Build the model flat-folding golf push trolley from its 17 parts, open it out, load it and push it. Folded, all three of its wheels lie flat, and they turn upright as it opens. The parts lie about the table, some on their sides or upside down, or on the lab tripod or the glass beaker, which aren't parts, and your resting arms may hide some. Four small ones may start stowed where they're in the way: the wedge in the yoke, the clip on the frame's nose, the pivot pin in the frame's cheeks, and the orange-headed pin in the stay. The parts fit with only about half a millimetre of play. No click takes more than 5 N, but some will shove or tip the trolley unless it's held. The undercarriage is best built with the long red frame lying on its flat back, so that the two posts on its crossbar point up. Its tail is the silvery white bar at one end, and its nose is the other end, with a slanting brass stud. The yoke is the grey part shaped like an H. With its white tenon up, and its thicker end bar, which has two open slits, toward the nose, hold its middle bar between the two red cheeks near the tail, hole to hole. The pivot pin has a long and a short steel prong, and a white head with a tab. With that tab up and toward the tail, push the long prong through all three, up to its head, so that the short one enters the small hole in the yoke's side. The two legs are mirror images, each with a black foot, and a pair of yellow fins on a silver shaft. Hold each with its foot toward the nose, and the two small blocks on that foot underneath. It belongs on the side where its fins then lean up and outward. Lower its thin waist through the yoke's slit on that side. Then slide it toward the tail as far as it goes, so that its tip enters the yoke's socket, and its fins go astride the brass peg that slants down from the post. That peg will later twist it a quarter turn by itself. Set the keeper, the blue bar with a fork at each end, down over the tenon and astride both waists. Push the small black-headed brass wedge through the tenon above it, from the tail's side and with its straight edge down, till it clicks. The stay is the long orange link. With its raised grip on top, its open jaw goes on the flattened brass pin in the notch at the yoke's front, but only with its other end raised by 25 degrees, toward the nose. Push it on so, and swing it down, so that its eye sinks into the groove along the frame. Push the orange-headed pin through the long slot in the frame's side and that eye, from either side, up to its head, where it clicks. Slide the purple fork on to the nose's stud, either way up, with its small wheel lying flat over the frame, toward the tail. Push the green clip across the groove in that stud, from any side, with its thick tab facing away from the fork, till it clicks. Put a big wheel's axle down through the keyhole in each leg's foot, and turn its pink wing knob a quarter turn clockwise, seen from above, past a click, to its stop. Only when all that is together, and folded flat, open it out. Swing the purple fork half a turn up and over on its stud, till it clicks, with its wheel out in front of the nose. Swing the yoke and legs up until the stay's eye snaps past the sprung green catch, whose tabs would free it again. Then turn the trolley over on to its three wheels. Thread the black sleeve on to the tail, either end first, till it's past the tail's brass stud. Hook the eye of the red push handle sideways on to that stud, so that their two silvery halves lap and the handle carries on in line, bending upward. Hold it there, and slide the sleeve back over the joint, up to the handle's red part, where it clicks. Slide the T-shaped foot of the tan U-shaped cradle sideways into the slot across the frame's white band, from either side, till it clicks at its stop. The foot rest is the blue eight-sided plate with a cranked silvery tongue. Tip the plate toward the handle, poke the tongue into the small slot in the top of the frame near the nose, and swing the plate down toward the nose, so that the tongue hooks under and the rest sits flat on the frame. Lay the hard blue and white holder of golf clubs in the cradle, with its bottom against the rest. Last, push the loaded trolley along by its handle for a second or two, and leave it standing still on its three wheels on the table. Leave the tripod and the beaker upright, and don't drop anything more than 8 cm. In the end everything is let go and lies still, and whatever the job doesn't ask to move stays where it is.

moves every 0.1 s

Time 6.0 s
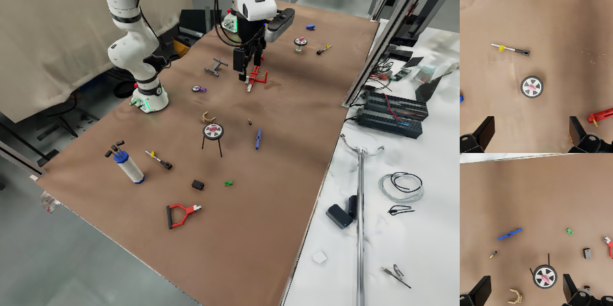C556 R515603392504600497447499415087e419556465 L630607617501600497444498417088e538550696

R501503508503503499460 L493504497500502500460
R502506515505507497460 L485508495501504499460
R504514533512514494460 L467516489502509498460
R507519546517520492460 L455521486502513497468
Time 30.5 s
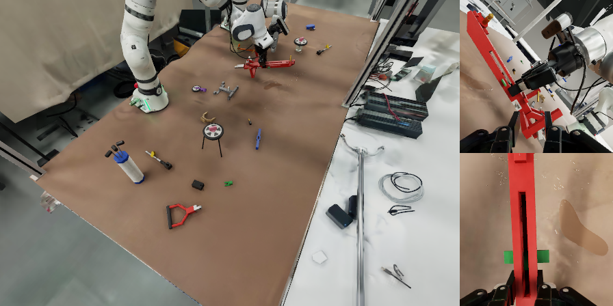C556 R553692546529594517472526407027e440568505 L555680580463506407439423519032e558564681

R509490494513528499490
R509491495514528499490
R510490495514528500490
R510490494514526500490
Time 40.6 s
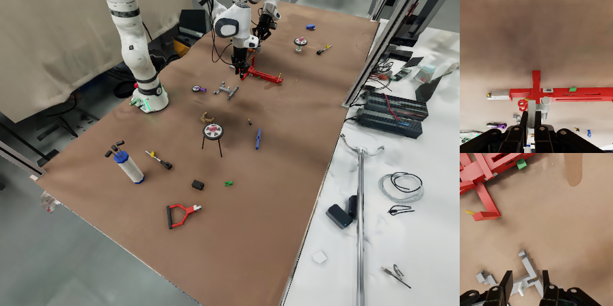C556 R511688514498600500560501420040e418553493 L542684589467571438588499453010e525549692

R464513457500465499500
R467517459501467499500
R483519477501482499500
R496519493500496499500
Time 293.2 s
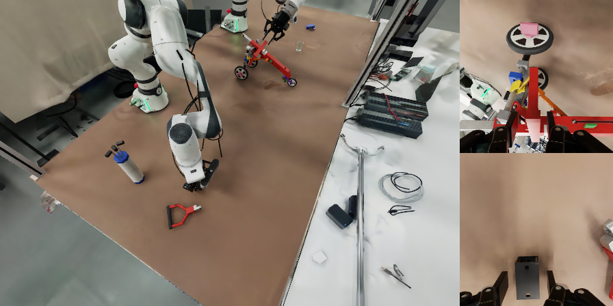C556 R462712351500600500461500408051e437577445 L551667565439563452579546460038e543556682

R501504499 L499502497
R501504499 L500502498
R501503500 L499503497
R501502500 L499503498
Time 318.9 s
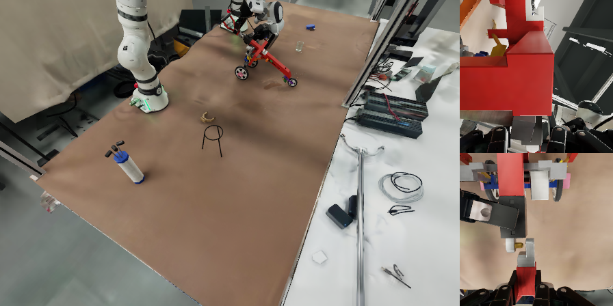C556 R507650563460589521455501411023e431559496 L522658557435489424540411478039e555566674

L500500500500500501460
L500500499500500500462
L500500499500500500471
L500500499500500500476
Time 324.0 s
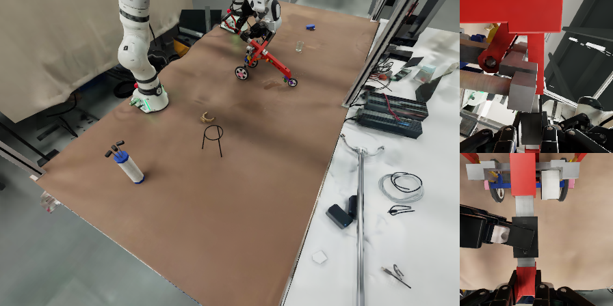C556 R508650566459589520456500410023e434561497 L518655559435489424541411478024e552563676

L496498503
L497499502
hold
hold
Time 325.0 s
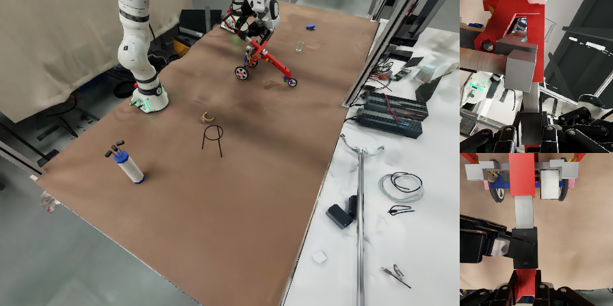C556 R508650566459589520456500410023e433561497 L515654560436489424541411478024e550562677

L495497503
L495497503
L496498502
R502501499 L499499501
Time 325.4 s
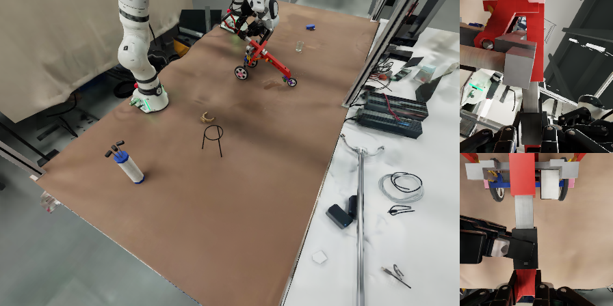C556 R508650566459589520456500410023e433561497 L515654560436489424541411478024e549561677

R502501499 L501500500
R502501499
hold
hold
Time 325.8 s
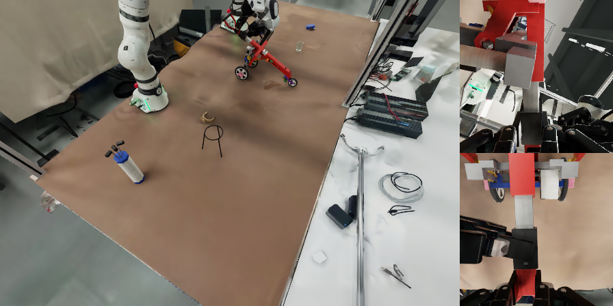C556 R508650566459589520456500410023e433561497 L515654560436489424541411478024e549561677

hold
hold
hold
hold
hold
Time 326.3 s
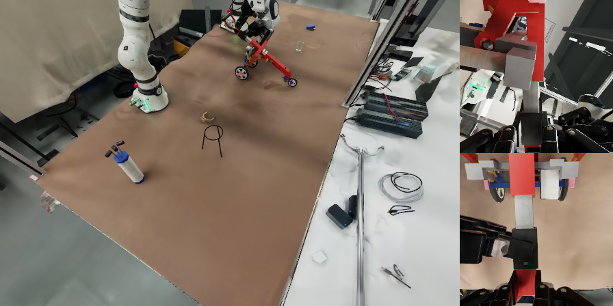C556 R508650566459589520456500410023e434561497 L515654560436489424541411478024e549561677

R500500499500500500514 L499500500500500500514
R500500499500500500512 L499499500500500500512
R500500499500500500512 L499499500500500500512
R498498503 L504501499500499500506
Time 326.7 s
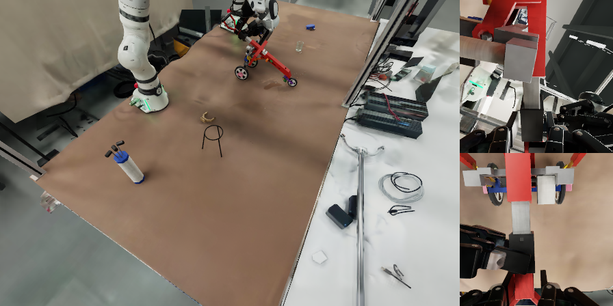C556 R509651565459589519456499410035e434561496 L514654561435488425541411478036e549561677

R497498505 L505501498
R498499502 L502501499
hold
hold
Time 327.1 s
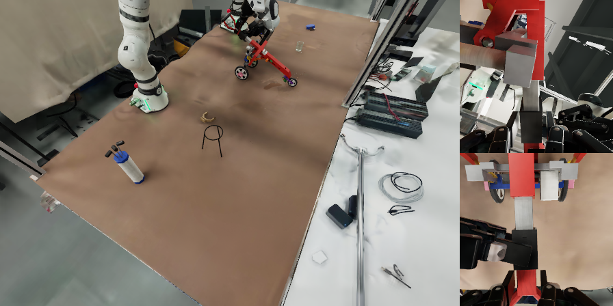C556 R508650566459589520456500410035e434561497 L515654560435488425541411478036e550562677

hold
hold
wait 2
R503492498 L506501506500500500540
R506485497 L511502512500500500540
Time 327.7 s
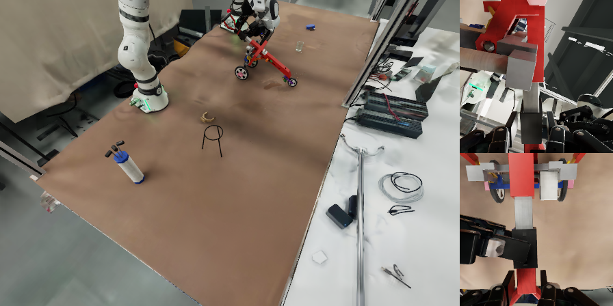C556 R509648565459589520456500410035e433561496 L516654561436489424541411479042e550561678

R518472488508501496500 L524504529503501497540
R526465481517501491500 L534506540505502494539
R533466467527502485500 L541506546508504491530
R533472464531502481500 L541508544509505491522
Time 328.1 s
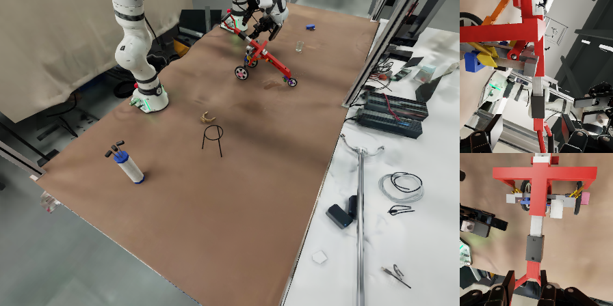C556 R521634556474585546457533416035e426556490 L531658577433501426531410470076e548557686

R535479463531504478500 L542510543509505490513
R535478464530504478500 L542511544509504489505
R535477468528505477500 L541511544510504490500
R536478469526505477500 L541510544510505490500
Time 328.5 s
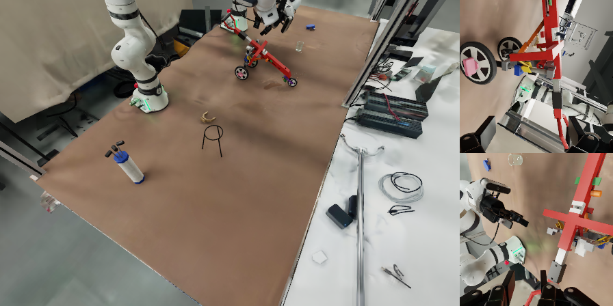C556 R535624541501564577469573439035e418552485 L548662592431519430517411458086e545553693

R522493489515503486500 L542510543509505490500
R509504508505501496500 L543511543510505490500
R502506515 L542511543510505490500
R503501504 L542510543510505490500
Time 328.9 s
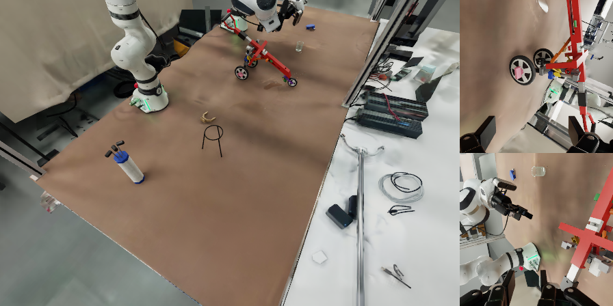C556 R541623540510553584477584450035e419553483 L569668612432542440498417445086e546553698

R500500497 L542510544510505490500
R500500500 L542511544510505490500
L543510542510505490500
L543511542509505490500
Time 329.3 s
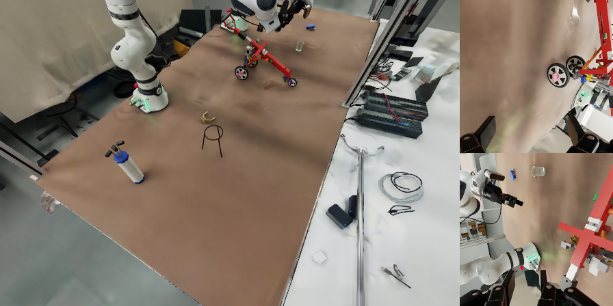C556 R541623540510553584477584451035e419553483 L587672630436560451482427434086e548553700

L543512543510505491500
L543512543510505491500
L544511543510506490500
L544510543510506490500
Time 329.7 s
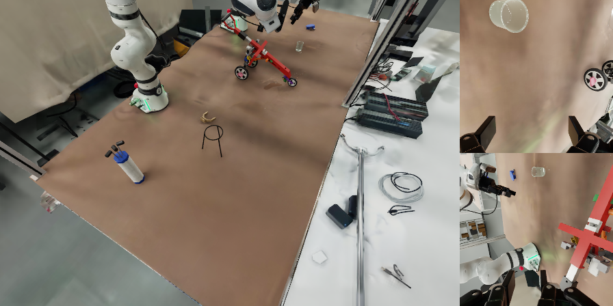C556 R541623540510553584477584451035e419553483 L606677648443575465466440427086e553555702

L543510543510505491500
L544512543510505491500
L544512543510505491500
L544510543510505491500
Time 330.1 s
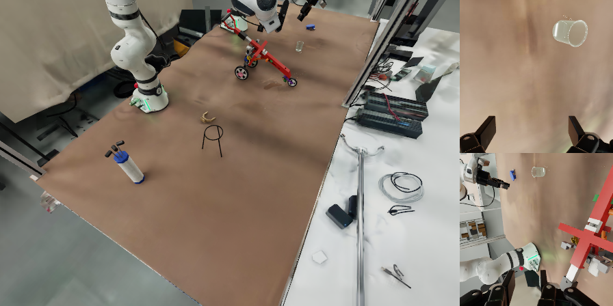C556 R541623540510553584477584451035e419553483 L625682666452586481454457423086e559558702

L544510543510505491500
L544510544510506490500
L544511543510506491500
L544510543510505491500
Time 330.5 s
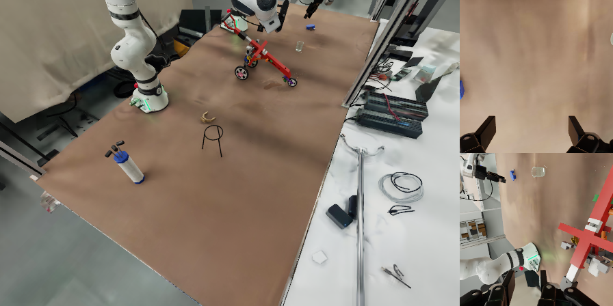C556 R541623540510553584477584451035e419553483 L644687684464593497442475422086e565563702

L545511543510505491500
L544512543510505491500
L541514541510505491500
L539516539510505492500
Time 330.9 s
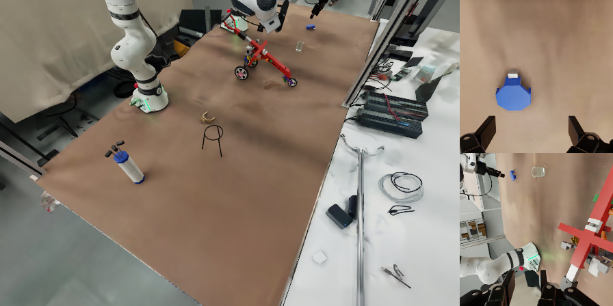C556 R541623540510553584477584451035e419553483 L662692702478597513434495425086e572568702

L520518523505503495500
L505518508
L498510500
hold
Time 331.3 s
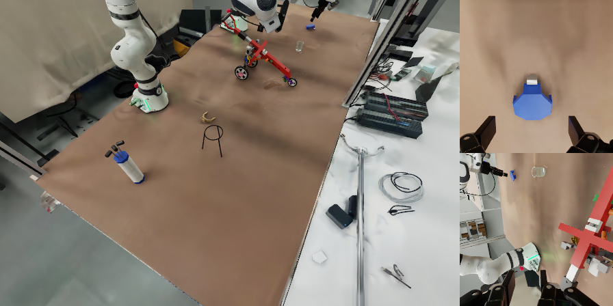C556 R541623540510553584477584451035e419553483 L665699705481597516433498426086e575572702

L501498500
L500498501
L499498501
hold
hold
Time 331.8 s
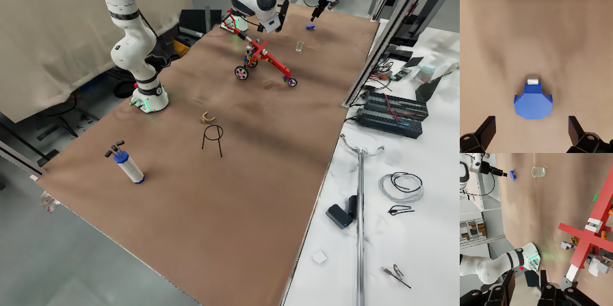C556 R541623540510553584477584451035e419553483 L665698706481597515433498426086e575571702

hold
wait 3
L499505501
L498511503
L496524505501500500500
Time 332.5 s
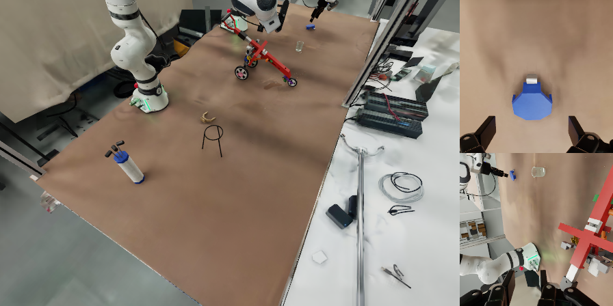C556 R541623540510553584477584451035e419553483 L664701706480597515433498426086e576572702

L495533506
L496530505
L498520505
L500509503
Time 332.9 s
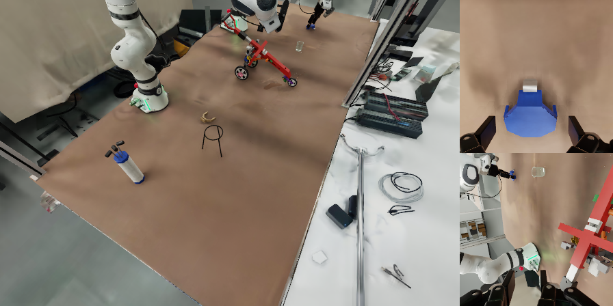C556 R541623540510553584477584451035e419553483 L662711708480597516433498425086e579575702

L500506502
L501504501
L501501501
hold
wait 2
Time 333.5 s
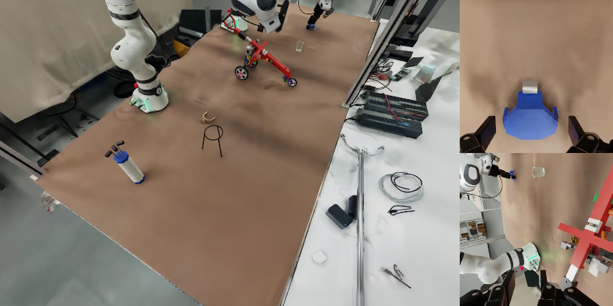C556 R541623540510553584477584451035e419553483 L662712708480597516433499426086e579576701

L501501501501500499460
L501500501501500500460
L500501500501500500460
L500500500500500500460
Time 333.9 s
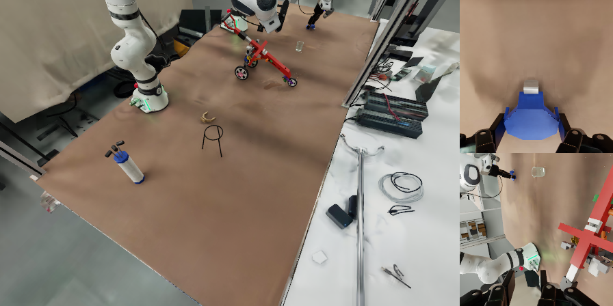C556 R541623540510553584477584451035e419553483 L662712708480597517433499426063e579576701

L500500500500500500460
L500500500500500500460
L500500500500500500460
L500501500500500500460
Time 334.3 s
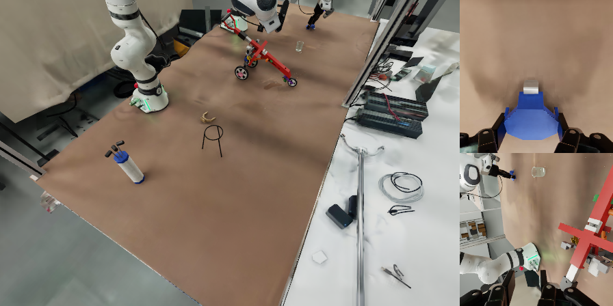C556 R541623540510553584477584451035e419553483 L662712709480597517433499426061e579575701

L500492500
L500483500
L491468488499497501490
L481460477498495503490
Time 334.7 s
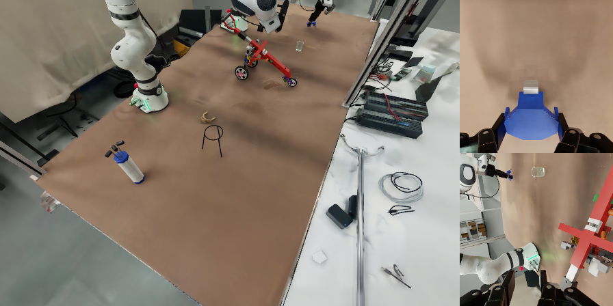C556 R541623540510553584477584451035e419553483 L660704706479597515435498424061e575572701

L470465462496493504490
L466474456495492504490
L463481453495491505490
L463479453496491505490
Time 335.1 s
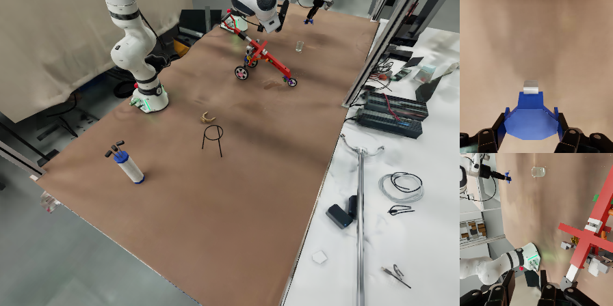C556 R541623540510553584477584451035e419553483 L646693687472596506446489417061e566563700

L464478453496491505490
L464479454496491505490
L464480454495492506490
L464479453496492506490
